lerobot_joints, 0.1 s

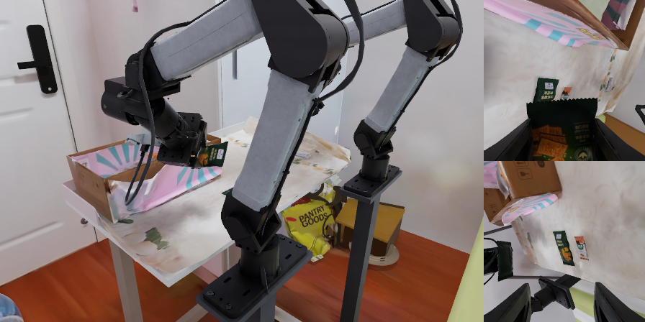R joints -11 67 48 -63 -49 16, 215 -140 154, 22 73 -65, -28 -59 -76, 51. L joints 12 72 47 -58 46 -13, 230 157 131, 24 -68 -69, 28 -63 72, 47. Camera -276 573 401, 62 -68 -40, -74 -67 -1
{"right_j1.pos": -10.5, "right_j2.pos": 67.4, "right_j3.pos": 47.9, "right_j4.pos": -62.6, "right_j5.pos": -49.2, "right_j6.pos": 15.6, "right_grip.pos": 51, "left_j1.pos": 11.9, "left_j2.pos": 71.9, "left_j3.pos": 47.3, "left_j4.pos": -58.3, "left_j5.pos": 45.5, "left_j6.pos": -13.4, "left_grip.pos": 48}

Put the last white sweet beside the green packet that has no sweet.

{"right_j1.pos": -14.8, "right_j2.pos": 69.9, "right_j3.pos": 50.6, "right_j4.pos": -65.4, "right_j5.pos": -33.7, "right_j6.pos": -1.7, "right_grip.pos": 51, "left_j1.pos": 16.1, "left_j2.pos": 69.2, "left_j3.pos": 45.3, "left_j4.pos": -58.0, "left_j5.pos": 30.4, "left_j6.pos": 2.7, "left_grip.pos": 43}
